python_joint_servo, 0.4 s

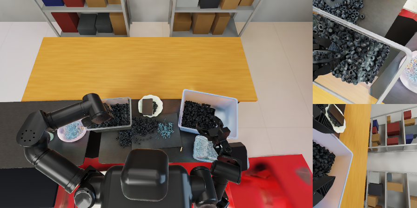R joints 24 -8 -47 -160 -27 63 39, 368 -327 252, 92 28 -28, 29 -96 -3, 94. L joints 58 127 64 -118 -80 -74 -12, 417 259 152, 26 4 -97, 83 50 24, 14. Camera 58 -32 1170, 40 -1 -92, -1 -100 1
right.servo_j([0.413, -0.139, -0.818, -2.796, -0.470, 1.102, 0.672])
right.gripper.move(0.094)
left.servo_j([1.019, 2.221, 1.112, -2.061, -1.403, -1.288, -0.205])
left.gripper.move(0.014)

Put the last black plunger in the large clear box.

left.servo_j([1.078, 2.220, 1.087, -2.043, -1.461, -1.243, -0.199])
left.gripper.move(0.000)
